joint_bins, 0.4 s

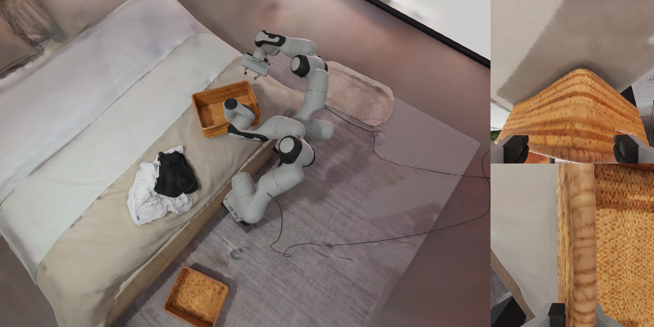R joints -119 -54 -99 -133 -77 126 -4, -411 76 610, -13 13 -98, -85 50 18, 11. L joints 123 56 36 -82 17 91 91, -575 428 594, 17 -86 -49, 98 21 -4, 65. Camera 184 -469 2010, -24 26 -94, 74 67 0

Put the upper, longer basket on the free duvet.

134 125 119 130 123 130 130 0 128 129 128 129 128 128 128 216
